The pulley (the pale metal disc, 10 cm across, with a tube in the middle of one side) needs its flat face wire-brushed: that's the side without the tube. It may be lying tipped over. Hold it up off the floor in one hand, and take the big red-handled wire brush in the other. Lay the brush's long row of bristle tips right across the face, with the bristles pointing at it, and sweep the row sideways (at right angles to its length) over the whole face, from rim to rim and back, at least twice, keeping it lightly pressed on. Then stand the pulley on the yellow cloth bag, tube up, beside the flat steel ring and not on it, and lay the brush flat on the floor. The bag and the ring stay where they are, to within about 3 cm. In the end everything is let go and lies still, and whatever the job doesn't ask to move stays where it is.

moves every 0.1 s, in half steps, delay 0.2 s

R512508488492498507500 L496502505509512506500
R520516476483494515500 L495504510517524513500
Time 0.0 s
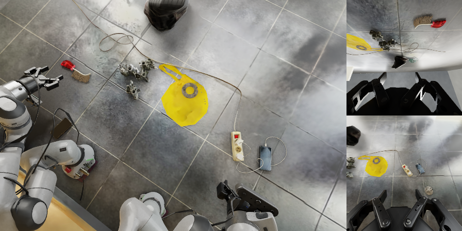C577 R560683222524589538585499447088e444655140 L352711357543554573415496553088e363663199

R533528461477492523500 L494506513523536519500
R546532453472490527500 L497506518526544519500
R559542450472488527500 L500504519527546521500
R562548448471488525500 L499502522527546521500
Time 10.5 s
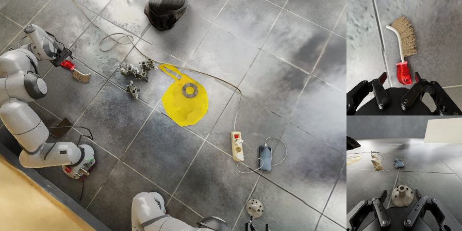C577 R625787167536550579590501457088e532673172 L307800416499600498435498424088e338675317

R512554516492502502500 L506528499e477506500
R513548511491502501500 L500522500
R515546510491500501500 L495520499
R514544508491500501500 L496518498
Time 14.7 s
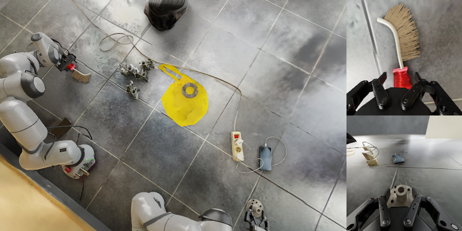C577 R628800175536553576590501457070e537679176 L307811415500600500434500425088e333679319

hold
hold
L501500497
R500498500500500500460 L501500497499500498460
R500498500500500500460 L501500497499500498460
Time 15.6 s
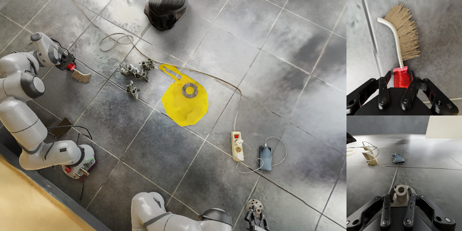C577 R628800175536554576590501457038e537679177 L307811415500600500434500425055e333679319

R498498501500500500467 L502502496499500498460
R498498501500500500467 L502500496499500498460
R498498501500500500467 L502500496499500498460
hold
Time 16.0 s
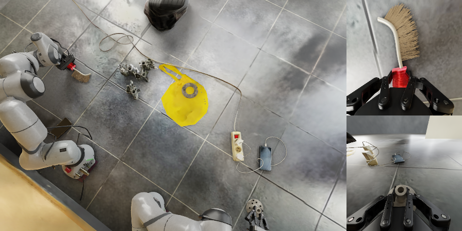C577 R629800175536554576590501457032e537679177 L307811415500600500434500425052e333678318

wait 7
R491452508 L506464494
R482406513 L510428489
R467368527503494501490 L522398478491496501490
R456336536504488502490 L531378467484490500490
R462362530507492503490 L527406472485490502490
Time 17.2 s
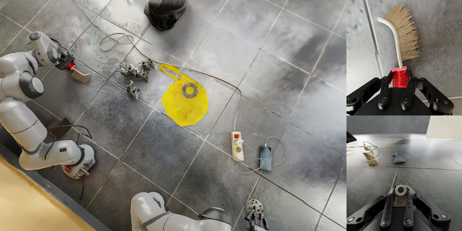C577 R627795176535555576591500459032e534676178 L308805414501600498434499425052e333675316

R450364537509480506490 L535414465481486504490
R439370542510466508490 L540422457478484506490
R423364551512454512490 L546422444474482507490
R420352558512450512490 L549416442473480509490
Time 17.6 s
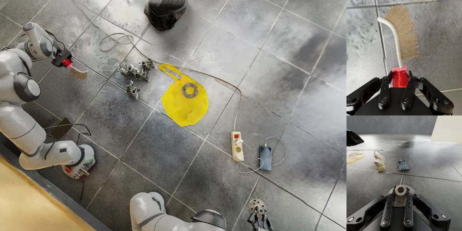C577 R622779181526555579595500469032e526666178 L315791408503599488438493422052e336668311

R427360554511456510490 L543424448476482510490
R433372548508462509490 L536434455480486510490
R435384544506466510490 L532444460482488509490
R450410530505476509490 L517462474487490510490
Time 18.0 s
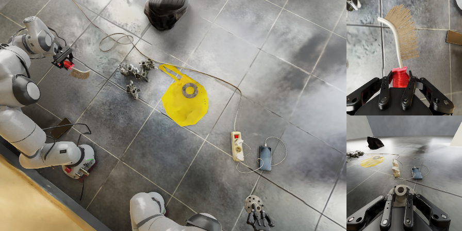C577 R611763189505553585600504492032e520661177 L324780398505597475445481419052e340663307

R450414530505478509490 L518466472489490509490
R447412532505476509490 L522466470489490509490
R438404537506472510490 L529462464486490508490
R450414530503478510490 L525468471488492507490
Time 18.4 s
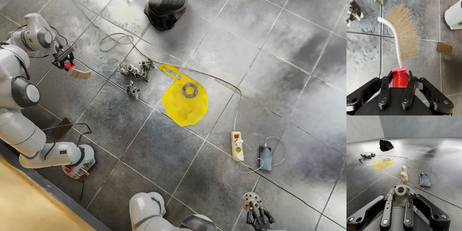C577 R603753195491551585600505507032e515657178 L329774391505594467449474418052e342661305

R447412532503478510490 L529468471490492506490
R442410535503478510490 L531468467490492506490
R433406540503474510490 L538466463487490506490
R445418533502480508490 L532470471491492505490
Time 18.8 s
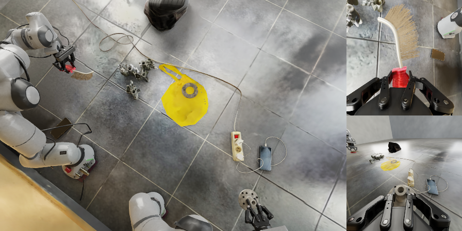C577 R597746199482550585598507517032e512654178 L333770386505592461451468419052e344659303

R444416534502480508490 L536470471491490505490
R437416536502478508490 L541470468490490503490
R426412540503476510490 L549468461488488503490
R438422533502482508490 L542474472492490502490
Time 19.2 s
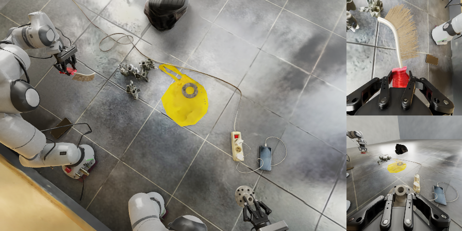C577 R590738205472549583596507529032e508652178 L338766380505589455454462420052e345657301

R435422535502482508490 L545474470492490502490
R428422536502480508490 L548474467489490502490
R419418540503478510490 L553470461489488502490
R431428533501482509490 L542476472492490502490
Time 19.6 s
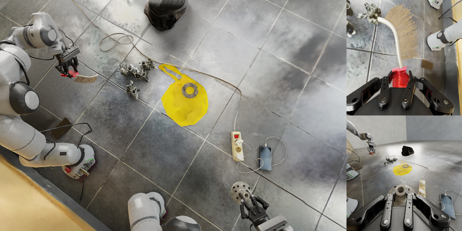C577 R582731210463547580592507539032e504650178 L344762373506586449457456421052e347656298

R427428535501482509490 L543476471492490502490
R423426535501480509490 L546476468491488501490
R414422540501478509490 L553474461489488502490
R430432531500484507490 L543478471492490502490
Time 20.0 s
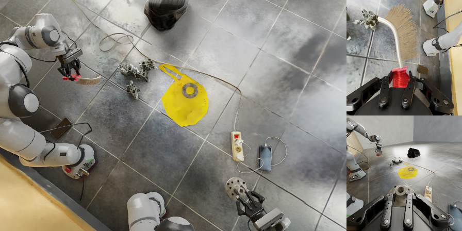C577 R574725216454545576587508548032e499648178 L350759367508582444460451423052e348654296

R426432533500484507490 L545478470492490502490
R422432533500482507490 L549478468491490501490
R412428537500480507490 L554476462488488500490
R427438530500484507490 L544480473491490501490
